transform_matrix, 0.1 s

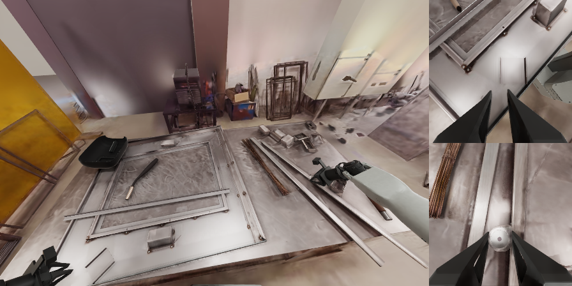R 602 -507 58, 37 27 -89, 58 -81 -1, 41. L 206 607 83, 43 -31 -85, -59 -81 0, 28. Base. Camera 156 60 750, 74 1 -67, 1 -100 -1
right matrix: 0.727 0.582 0.366 0.602 0.515 -0.813 0.271 -0.507 0.455 -0.008 -0.890 0.058; gripper: 0.041
left matrix: 0.690 -0.586 0.426 0.206 -0.497 -0.811 -0.310 0.607 0.527 0.002 -0.850 0.083; gripper: 0.028
base: 0.000 0.000 0.000

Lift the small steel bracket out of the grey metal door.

right matrix: 0.731 0.595 0.335 0.604 0.548 -0.804 0.233 -0.536 0.407 0.013 -0.913 0.082; gripper: 0.029
left matrix: 0.691 -0.585 0.426 0.206 -0.496 -0.811 -0.310 0.607 0.526 0.003 -0.850 0.083
